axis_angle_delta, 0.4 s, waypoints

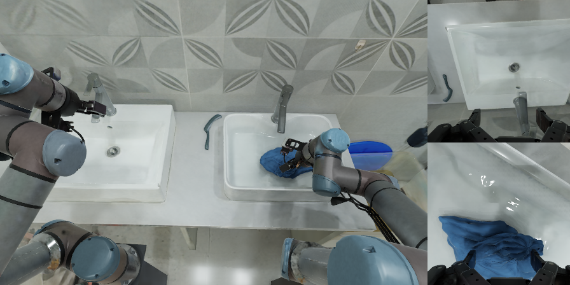R 398 -265 101, 25 15 -96, -50 86 0, 88. L 375 439 409, 47 2 -88, 0 100 3, 87. Camera -95 28 970, 56 3 -83, 5 -100 0

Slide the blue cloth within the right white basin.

right position: 1.7 -1.5 -1.1; rotation: 0.37 -0.93 0.00 1.1; gripper: 8.8
